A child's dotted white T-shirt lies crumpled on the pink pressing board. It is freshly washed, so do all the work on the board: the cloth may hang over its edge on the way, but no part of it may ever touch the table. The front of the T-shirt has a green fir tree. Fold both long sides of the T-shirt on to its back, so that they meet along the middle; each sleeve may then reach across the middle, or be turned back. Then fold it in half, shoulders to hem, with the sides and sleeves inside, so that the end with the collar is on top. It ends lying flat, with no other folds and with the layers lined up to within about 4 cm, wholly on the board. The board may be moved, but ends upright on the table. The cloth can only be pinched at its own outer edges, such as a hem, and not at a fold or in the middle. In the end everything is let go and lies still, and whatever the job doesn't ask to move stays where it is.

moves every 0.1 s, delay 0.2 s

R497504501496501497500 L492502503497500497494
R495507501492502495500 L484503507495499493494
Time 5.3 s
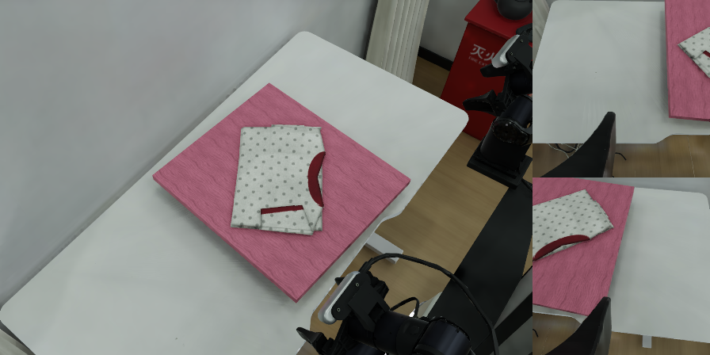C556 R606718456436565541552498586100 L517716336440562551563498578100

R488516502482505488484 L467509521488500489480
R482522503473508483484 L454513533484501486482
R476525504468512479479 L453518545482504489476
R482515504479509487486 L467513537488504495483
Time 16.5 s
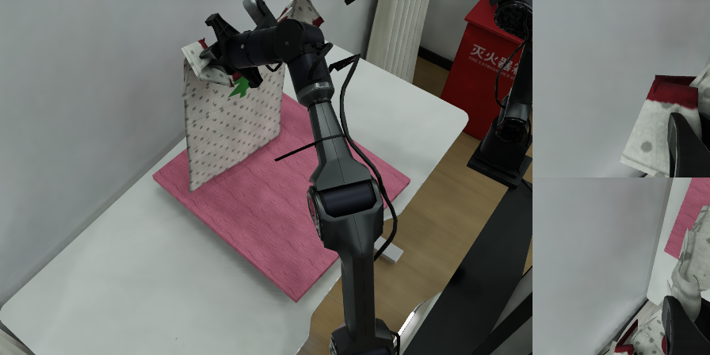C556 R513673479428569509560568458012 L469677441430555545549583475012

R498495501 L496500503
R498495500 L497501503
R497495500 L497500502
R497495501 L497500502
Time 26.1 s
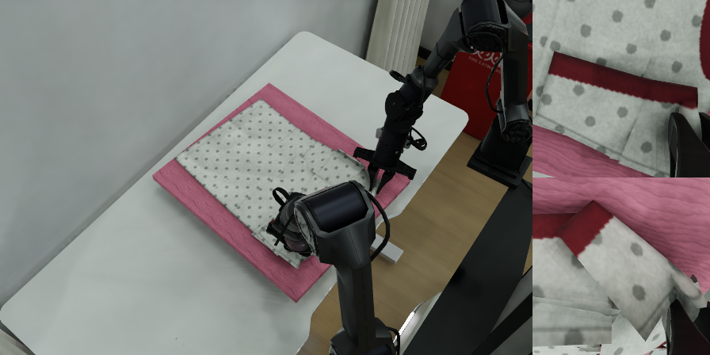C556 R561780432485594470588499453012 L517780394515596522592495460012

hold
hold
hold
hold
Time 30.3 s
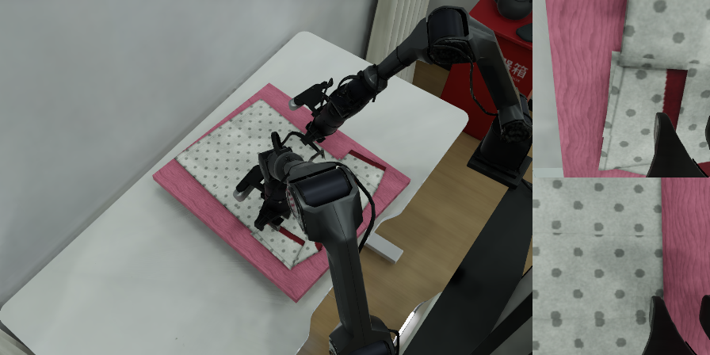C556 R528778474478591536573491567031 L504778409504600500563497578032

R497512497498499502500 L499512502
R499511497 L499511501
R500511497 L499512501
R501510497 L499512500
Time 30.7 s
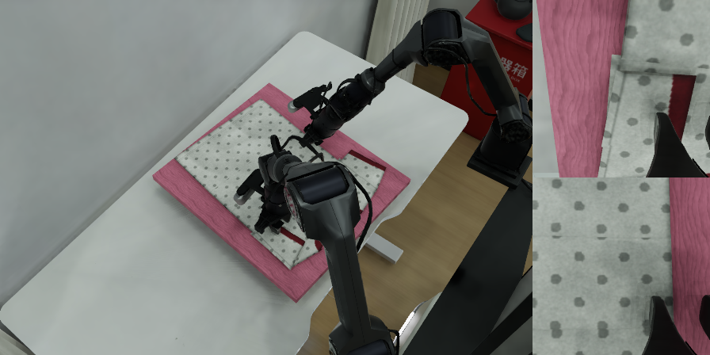C556 R526782474476591535574494567031 L504782409504600500563498578032

R500510496 L499512500
R500508496 L499509500
R500506496498499500469 L499508499500500501469
R500504496498499500469 L499507499500500501469
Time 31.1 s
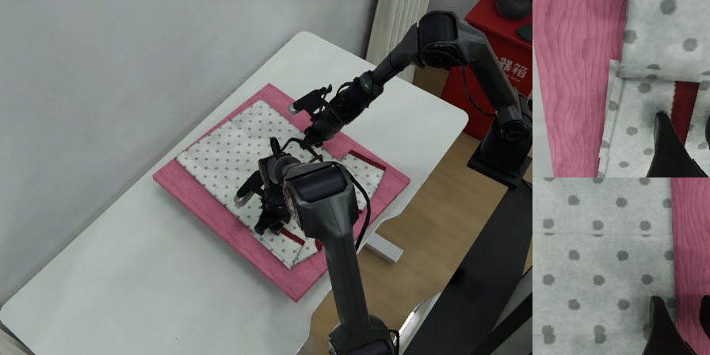C556 R526784474476591535574494567031 L504784410504600500563498578032

R500504497498499500483 L501507500501500500483
R501504497499499500489 L501508498500500499490
R501503497499499500489 L501507498500500499490
R501503497499500499489 L501507498500500500490
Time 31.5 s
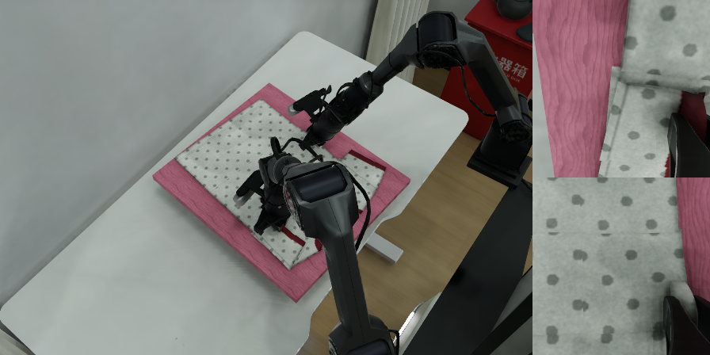C556 R526784474475591534574494567012 L504784410503600500563498578012

R501503497 L501506498
R502503498 L501506498
R501502498 L501506498
R501502499 L501506498
R501502499 L501506498
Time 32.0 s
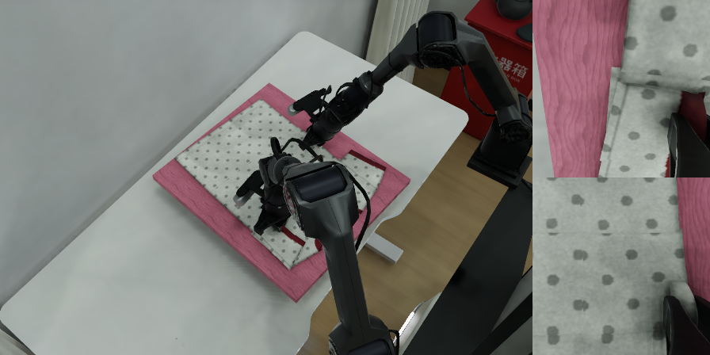C556 R526784474476591534574495567012 L504784410503600500563498578012

R501502499 L501506498
R501502500 L501506498
L501506498
L501506498
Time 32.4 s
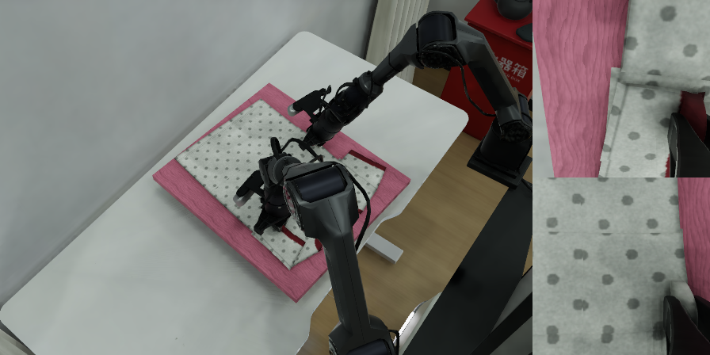C556 R526784474476591534574495567012 L504784410503600500563498578012

L501506498
L500495497
L498484496
L495470492
L491456490
L491445491
L492441492
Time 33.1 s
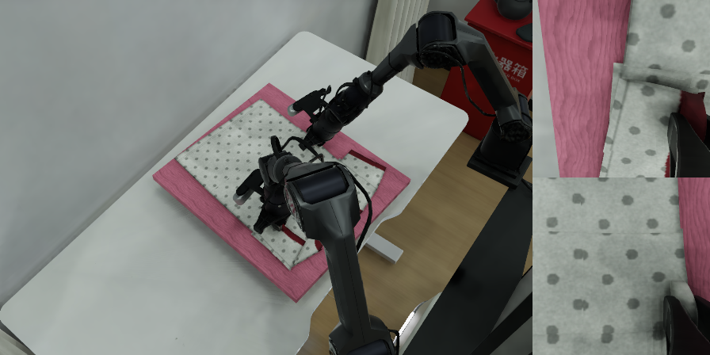C556 R526784474476591534574494568012 L503780409503600500563498578012

L497439498
L501438503
L506438506504500497490
L511439508507500494490
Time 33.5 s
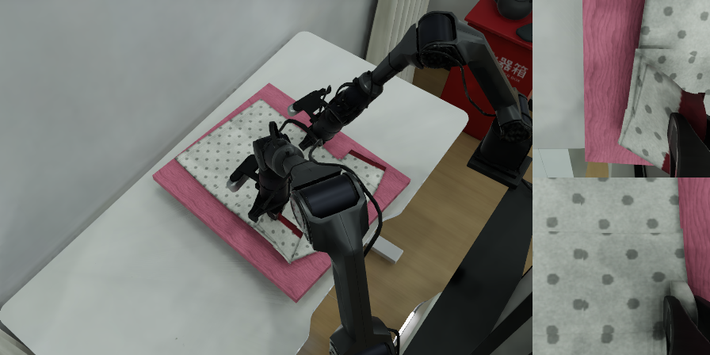C556 R526784474476591534574494568012 L501763408503600500563499578012

L520444515511500491490
L527449522514501488490
L532463527513501489490
L535474530511501491490
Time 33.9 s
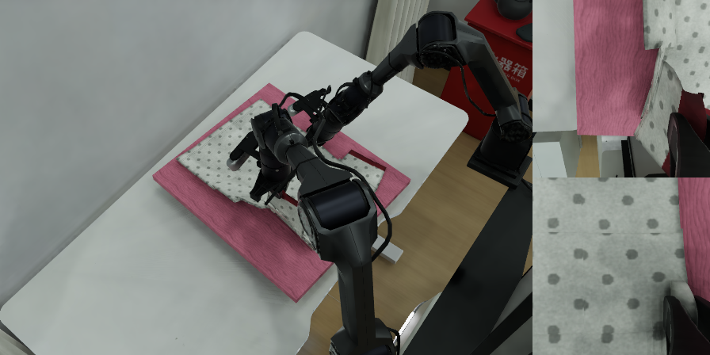C556 R526784474476591534574494568012 L505745413510599509561487578012

L529482523508501494490
L528493523507500495490
L529504525507499494490
L525506525506499495490
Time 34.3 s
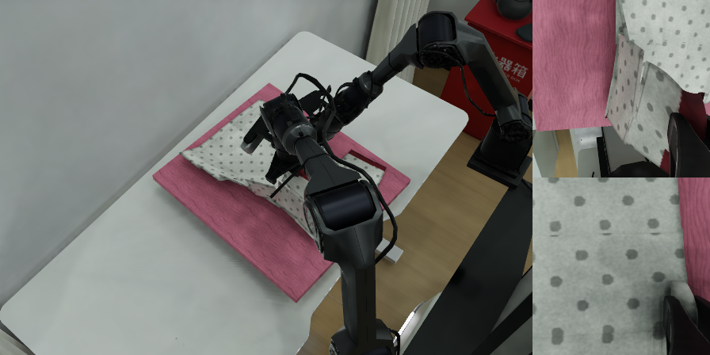C556 R526784474476591534574494568012 L515741420517597517561476575012

L524514524509499493490
L522521522511499492490
L518520519511500492490
L517524517509500493490
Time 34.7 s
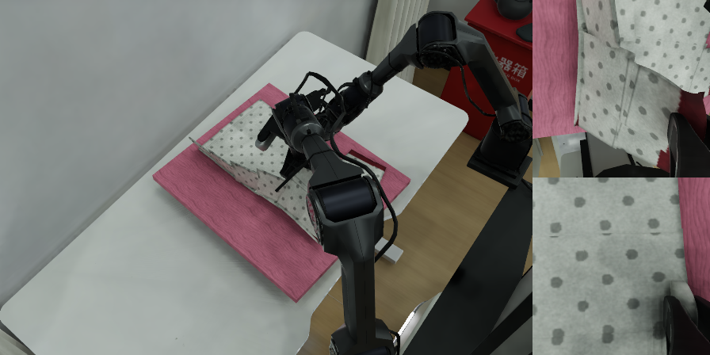C556 R526784474476591534574494568012 L522746428523594524558466574012

L517527517509500494490
L515524515508500495490
L512528513507501496490
L510529511505501497490
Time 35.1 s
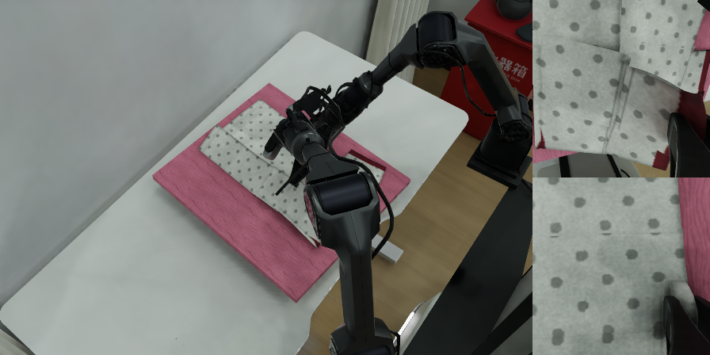C556 R526784474476591534574494568012 L527756432529591531556458571012

L508527509504500498490
L507524507503500499490
L505520506503500499490
L504516506
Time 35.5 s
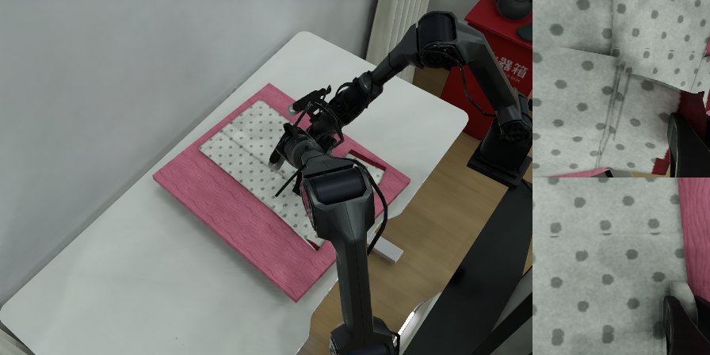C556 R526784474476591534574494568012 L530767434532588534554453570012

L504513505
L503509504
L503506503
L502505503
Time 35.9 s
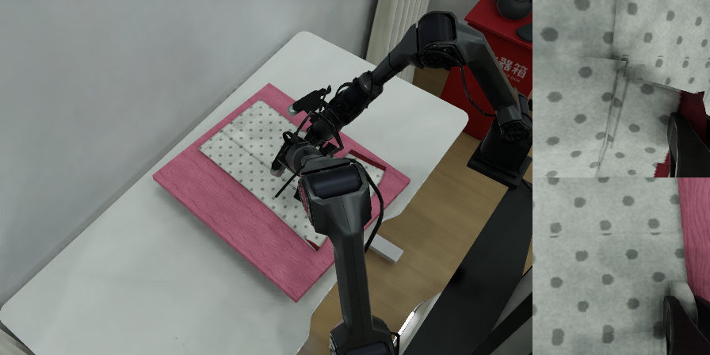C556 R526784474476591534574494568012 L531774435532588535554452569012

L502505503
L502505502
L502505502
L502503502
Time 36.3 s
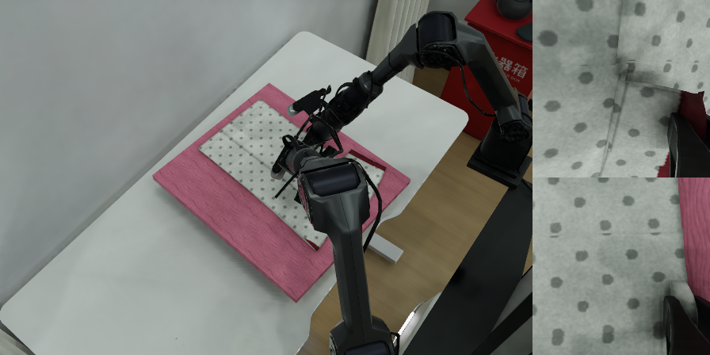C556 R526784474476591534574494568012 L531777435532588535554452569012

L502500502
L502498502
L502497502
L502496502
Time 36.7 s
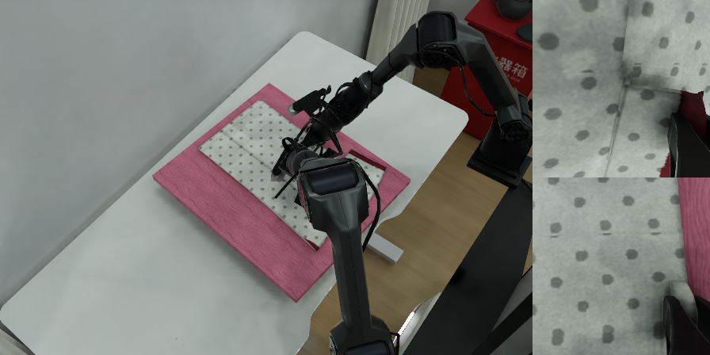C556 R526784474476591534574494568012 L531778435532588535554452569012

L502496502
L501497501
L500497501
L500497501
L500498501
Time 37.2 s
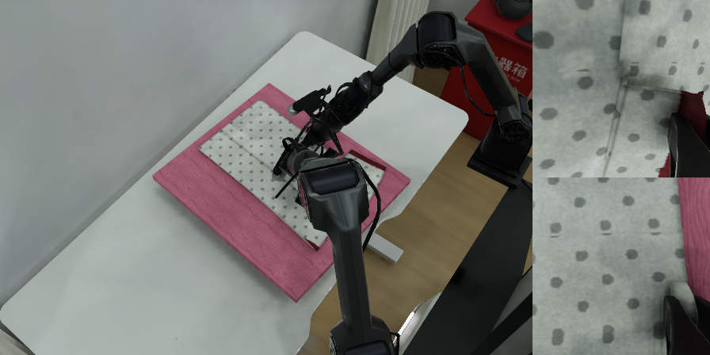C556 R526784474476591534574494568012 L532778436533587536554452569012

L500498501
L500498501
L500498501
L500498500
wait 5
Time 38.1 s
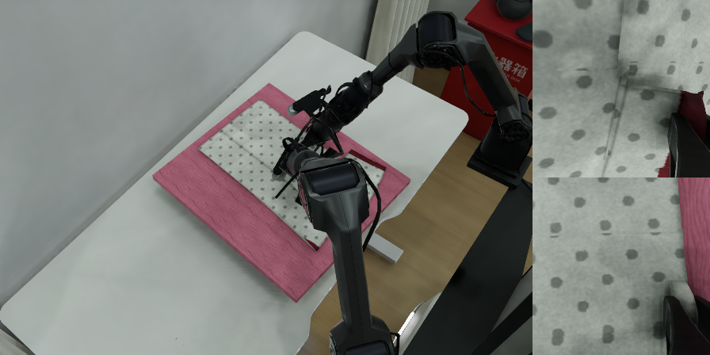C556 R526784474476591534574494568012 L532778436533587536554451569012

hold
R501498499 L500500500500500500522
R501495500 L500500500500500500522
R501496500 L499495500498496499516
R501496500 L499491500497492497500
R500491499 L499482496492482492500
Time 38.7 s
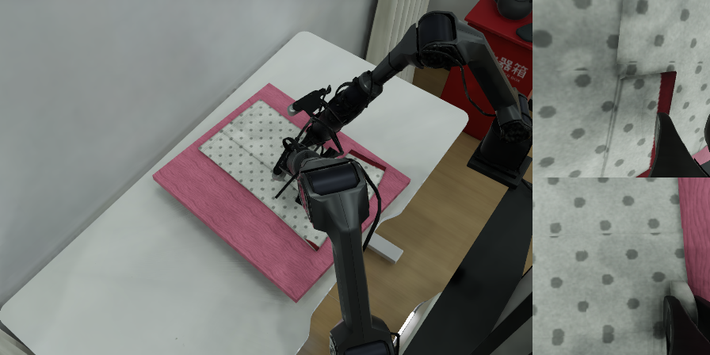C556 R526784474476591533574495567012 L532778436533587536554451569032

R499486499 L499474492488474489500
R497465497 L498476483485467486500
R494445496 L497483474484465485500
R486429491 L496494464483463485500
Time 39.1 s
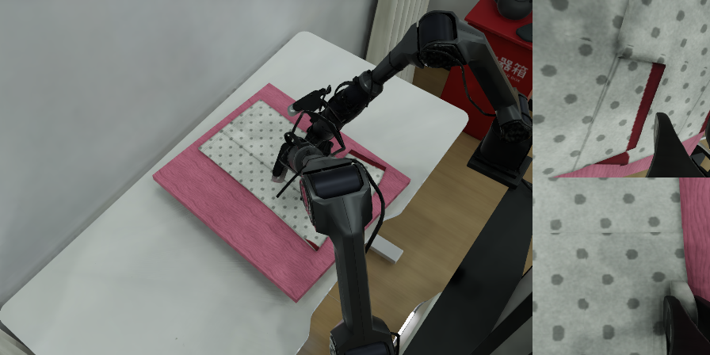C556 R527783473478592533573494568012 L531770435531588537528454584032

R480422486 L494502457483462485500
R472430476506499497490 L492506454483461485500
R466440468510500492490 L491507455484461485500
R462468462512500489490 L490509457485460486505
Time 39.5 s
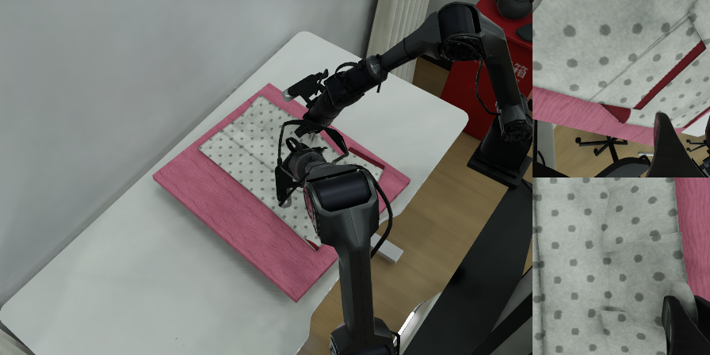C556 R521763469478591534574492567012 L532768422531589533485470594032

R463495460512501488490 L490511458485459486505
R471523468509501490490 L491516462486460487500
R477537476507501493490 L492520465486461488500
R484531486505501497490 L493518475489469490500
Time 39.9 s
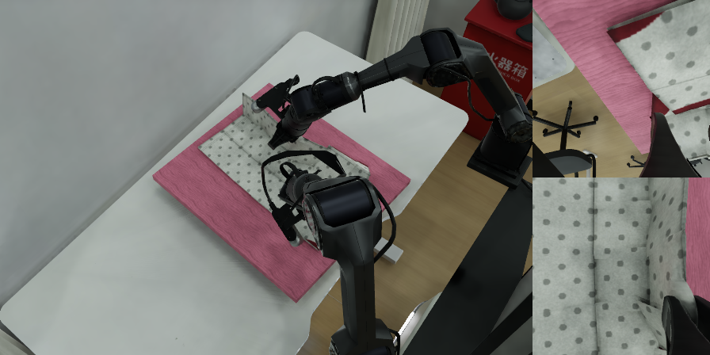C556 R507761455489589544570475567012 L530771407530590531443491582037

R488519493504502500490 L494514482492477493500
R491503497503502502521 L496508491496487496500
R494500497501503502521 L498505495497493498500
R497493496498499500515 L498503497498497498500
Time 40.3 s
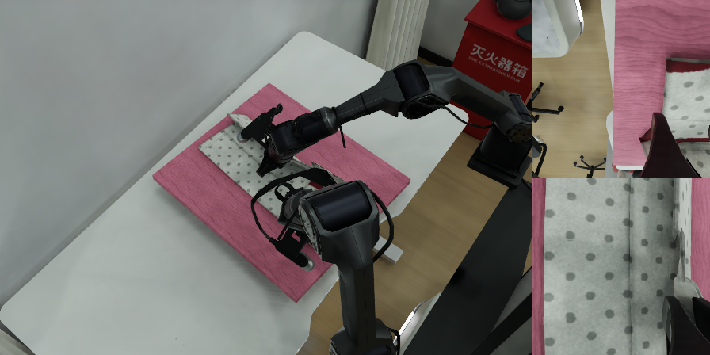C556 R503771451492587548568470567014 L528775401528591531423502564037

R496480496496495499500 L498503498498498499500
R499466492491485496500 L499503498
R503456488487476494500 L499503498
R517463483485470494500 L499503498
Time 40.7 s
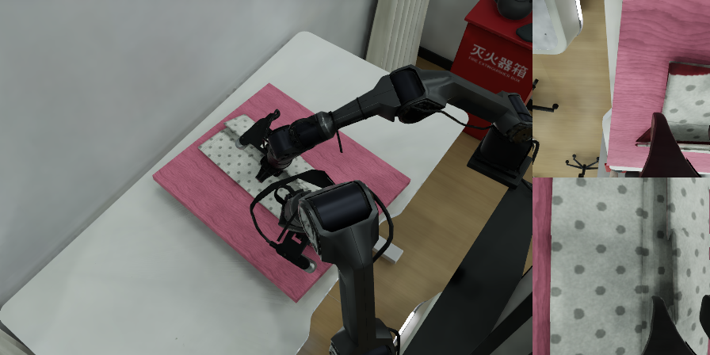C556 R503772448494590543562470572031 L528775401528591531421503561037

R529477479483466495500 L499502498
R540492474483465497500 L500502498
R545499471482464499500 L501502499
R546501470483464502500
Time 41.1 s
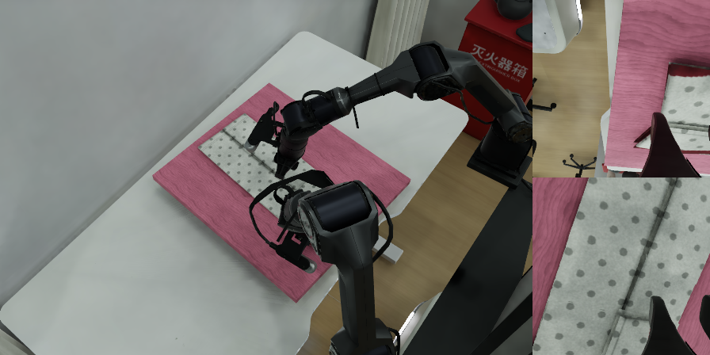C556 R513766441492597522529481594031 L528775401527591531420504560037

R546502469482463504500
R545503469483463508505
R545504470483464510505
R541508472484465512500
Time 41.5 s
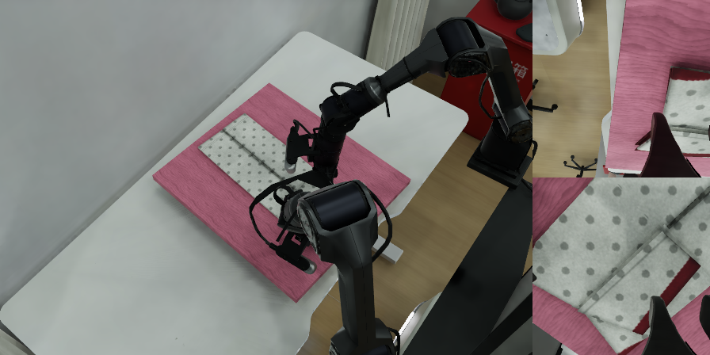C556 R532770431491599496487502599033 L528776401528591530421504561037

R536510475485468513500
R520505484490479511500
R511501490493485510500
R506500493495489509500
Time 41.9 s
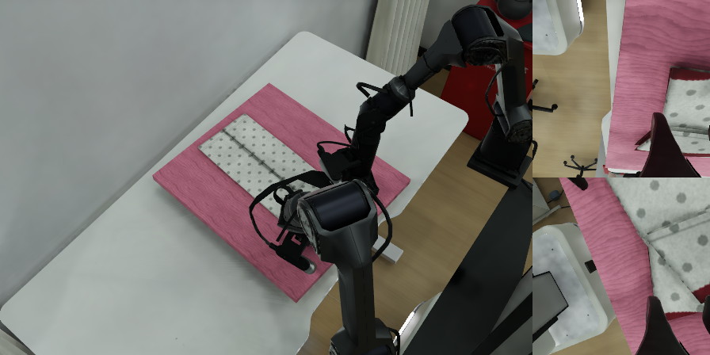C556 R545775422488596475455517588035 L528776401528591530421504561037

R503498497497493507500
R500496499498497505500
R498495501
R498495502
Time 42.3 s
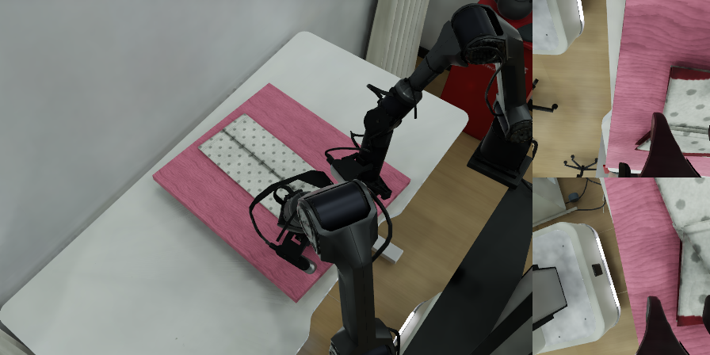C556 R548777419484593468443518580035 L528776401528591530421504561037

R499495501
R499495502
R499495501
R498495501
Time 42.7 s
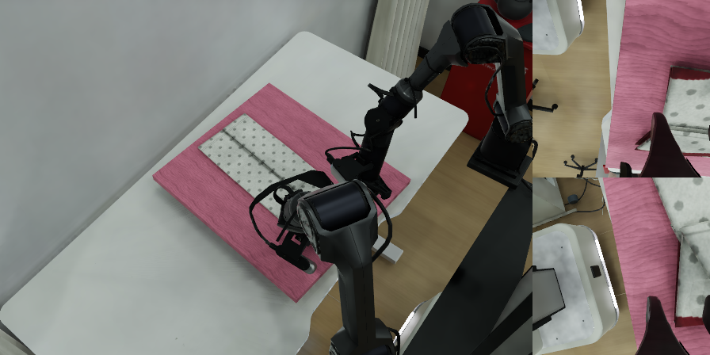C556 R548777420484593467443518580035 L528776401528591530421504561037

R499497500
hold
hold
hold
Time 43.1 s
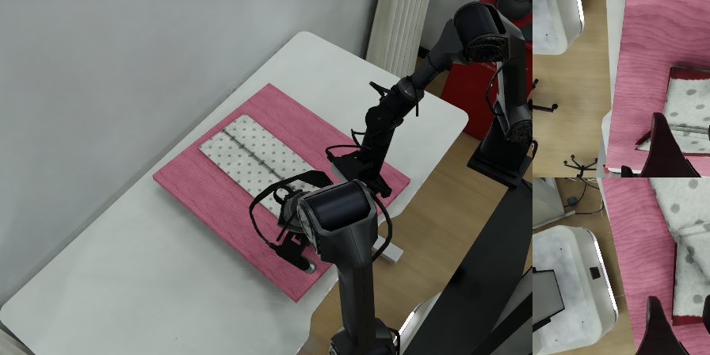C556 R548776420483593467443518580035 L528776401528591530421504561037

R499506501499502499500 L501506499499496497500
R498511502498503498500 L502511498497493495500
R498514503498504498500 L502513498497491494500
R498513502498503498500 L501510498497492496500
R498511501 L500508498499495498500
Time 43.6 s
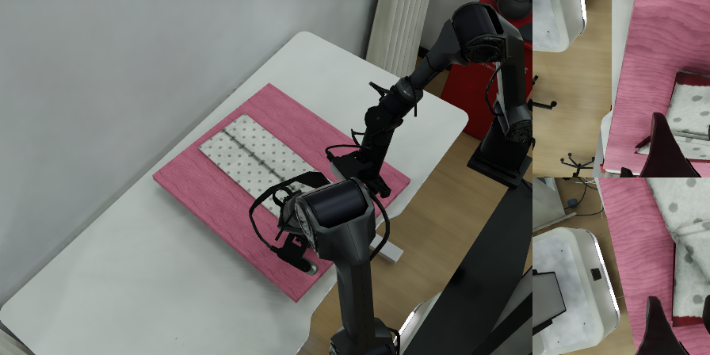C556 R548778420483593466445520581035 L529778400530591529418509556037

R498511500 L499508498
R498511500 L498510498
R498511500 L497511498
R498511500 L496511497
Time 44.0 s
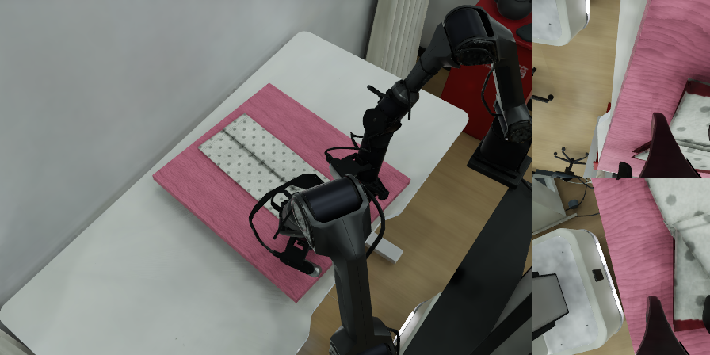C556 R548781421483592466447521582035 L529780401531590530416511554037

R498509500 L496508497
R499507500500500500464 L496505497499499501464
R500507501501500499464 L496505495498499501464
R500505501501500499479 L496505496498498501479
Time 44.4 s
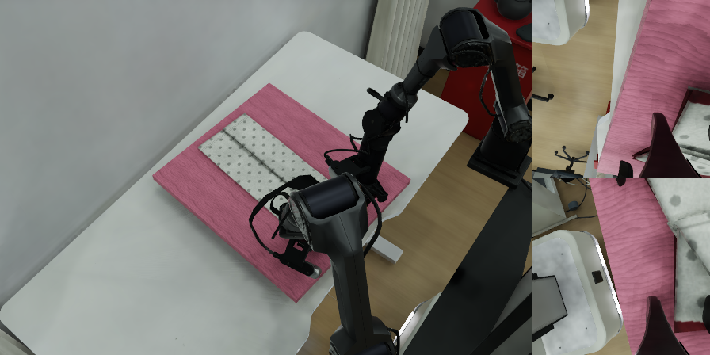C556 R547782421482592465447521582021 L529782401532590530417511554022

R501504500500500499488 L496504496499498501489
R501504500500500499488 L496504496499499501489
R500504500500500499488 L497504496499499501489
R500503500 L498504496
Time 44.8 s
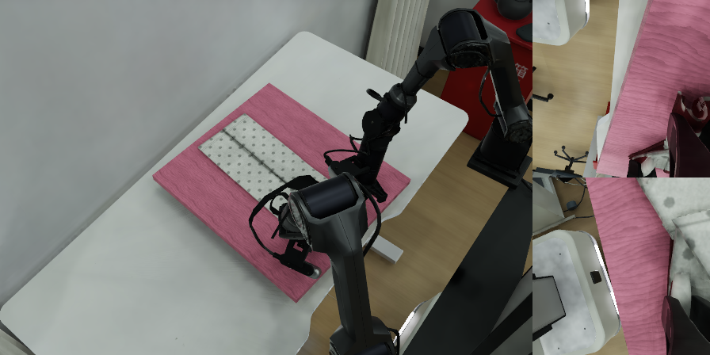C556 R547783421482592466447520582012 L529782401532590530416511554012

R501503500 L499503496
R501503500 L499503497
R500503500 L500502498
R500503500 L500502498
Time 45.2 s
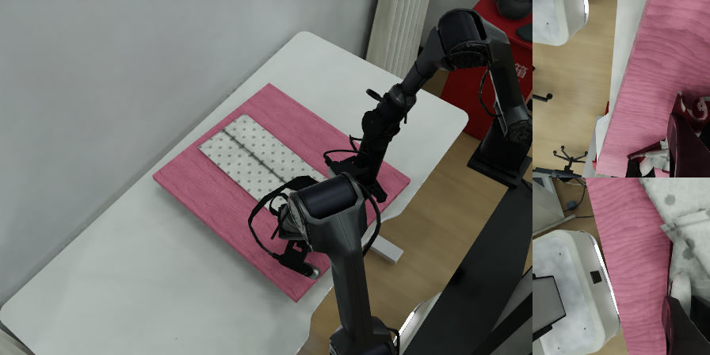C556 R547783421482592466447520582012 L529782401531590530416511554012

R501503500 L500502498
R501503500 L499502499
R501502500 L499501499
R502494497500500499509 L503492498499500501509
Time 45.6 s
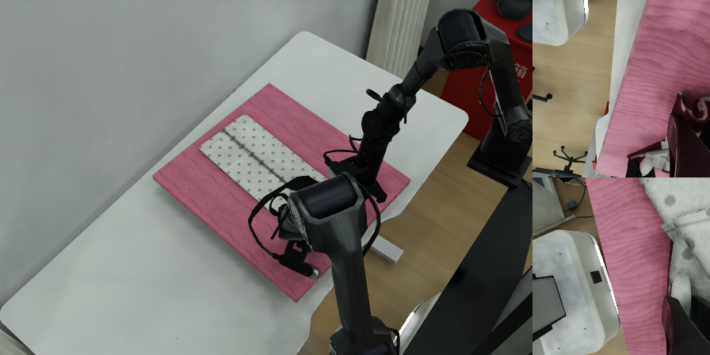C556 R547783421482592466447520582012 L529783401531590531416511553012

R503485494501500500500 L506482496499501500500
R508467489503499501500 L511465491500502500500
R513451483504498503500 L517448488501504500500
R518440480506497504500 L522435487502506499500
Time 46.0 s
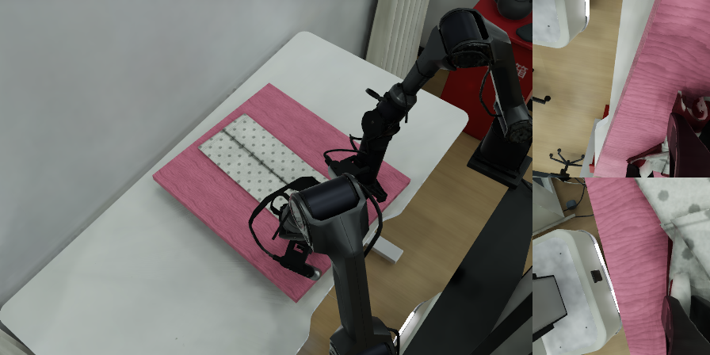C556 R547780420482593467448519583012 L529780398530591528415512551012

R522438480506498504500 L525431485501507498500
R524437480504497502500 L525431482499508496500
R524437482503497500500 L524430480497508495500
R511441495501497499500 L511434493498509496500
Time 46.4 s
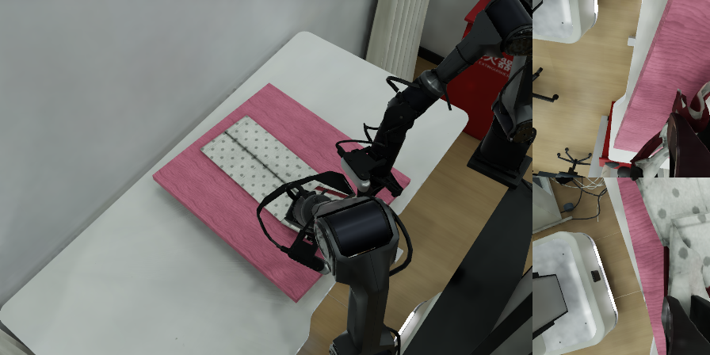C556 R552760414478594472444511582012 L535761394532591527418512556012

R496444507501497500500 L498438506499510498500
R483459520500497501500 L484454519503509502500
R475472527 L476467525506507506500
R473481531500497501500 L472477528507505508500
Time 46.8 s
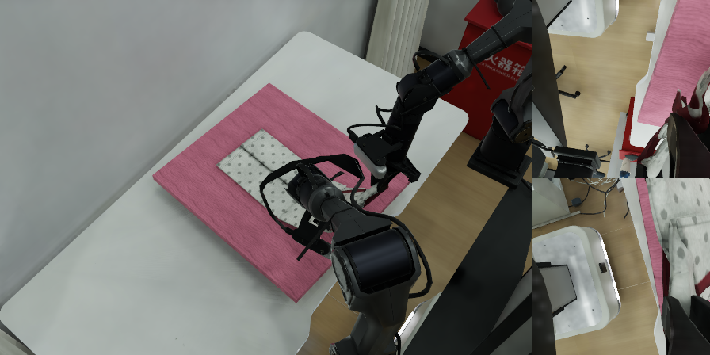C556 R554745413481594473441511580012 L536745394537590523423516562012

R482488520 L481485519505504506500
R482490519 L481486520504504505500
R478490522 L478486523504505504500
R472489527 L473485529504505505500
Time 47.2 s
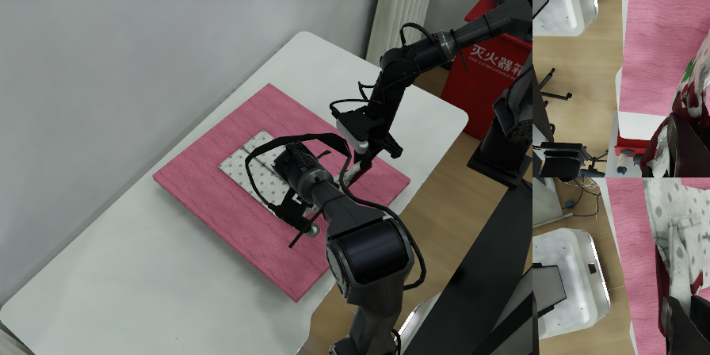C556 R545740423481594473440511579012 L527740403531591527424507565012

R481491519 L481486520503504504500
R481491519499498501500 L481487520502504502500
R478491522 L478487523502504501500
R472490527 L473486528502504501500
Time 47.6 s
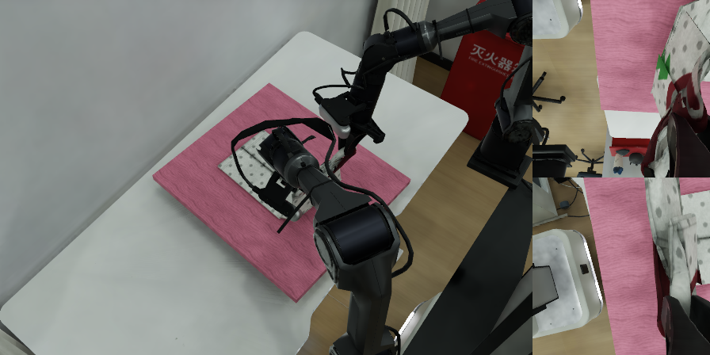C556 R537738431481594473440510579012 L520739411529591529425503567012

R481492519 L481486520502503501500
R482496518 L481491519502502502500
R479500521 L479495523502503503500
R473503526 L473498528503503504500
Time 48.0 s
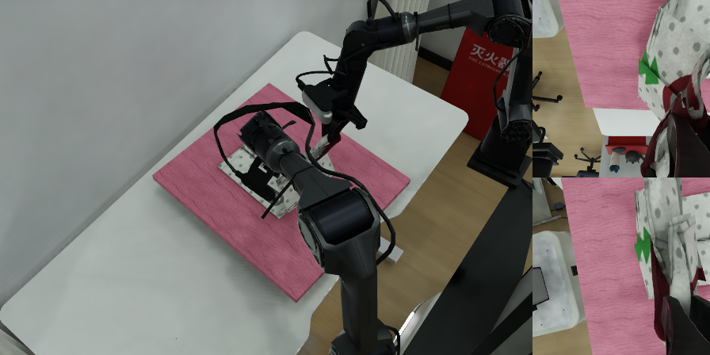C556 R529738439481594473439511579012 L512738419529591530426502567012

R481500518 L481496519503503503500
R482503518 L482498518503502503500
R480506520 L480501522503502503500
R475510525 L475504527503502503500
